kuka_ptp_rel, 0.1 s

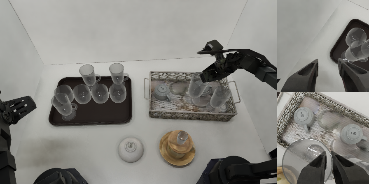R joints -7 -8 33 23 43 -44, 375 -276 234, 41 25 -88, 42 -91 -7, 5. L joints 29 -47 56 0 35 -2, 232 424 292, 61 36 -71, 51 -86 0, 30. Camera -105 34 832, 58 -4 -81, -7 -100 0

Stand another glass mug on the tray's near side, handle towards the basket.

R: PTP_REL {A1 -0.10, A2 0.08, A3 0.00, A4 0.07, A5 0.08, A6 -0.32}
R: GRIP(0.0)
L: GRIP(31.1)
